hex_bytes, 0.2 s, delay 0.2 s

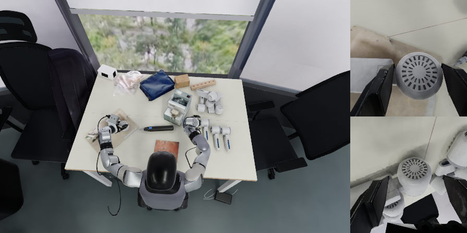R 183 1119 586, 43 80 42, -1 -46 89, 66. L -307 1098 564, 42 61 67, 89 -16 -42, 55. Camera 1176, 2 87 49, 100 -2 0

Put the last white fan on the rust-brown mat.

8008077FD7FE7F67FC2DD811A7E8127D67C8834D2F
